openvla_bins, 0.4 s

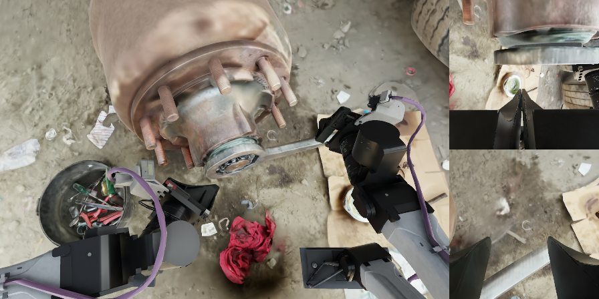R 275 -61 598, 12 -72 68, 95 28 12, 63. L -27 81 502, 37 -60 71, 53 -49 -69, 0. Camera 1060, -7 -34 -94

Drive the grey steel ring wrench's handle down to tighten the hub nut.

128 128 127 128 128 127 183 128 128 128 128 128 128 0
